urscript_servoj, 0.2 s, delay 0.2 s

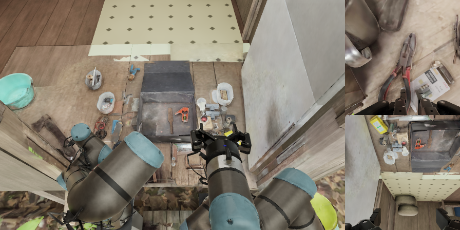R joints 129 -150 112 -102 -128 24, 146 -164 566, 86 -10 -50, 9 100 -5, 87. L joints -39 -74 -154 -34 95 -186, 262 391 34, 2 15 -99, 85 -52 -6, 18. Camera -145 -39 1086, 54 1 -84, 0 -100 -1
servoj([2.2477, -2.6210, 1.9516, -1.7800, -2.2410, 0.4183]) # right
rq_move(1) # right
servoj([-0.6721, -1.2978, -2.6902, -0.5877, 1.6499, -3.2483]) # left
rq_move(203) # left

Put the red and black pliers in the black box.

servoj([-0.6647, -1.3474, -2.7057, -0.5235, 1.6469, -3.2392]) # left
rq_move(204) # left
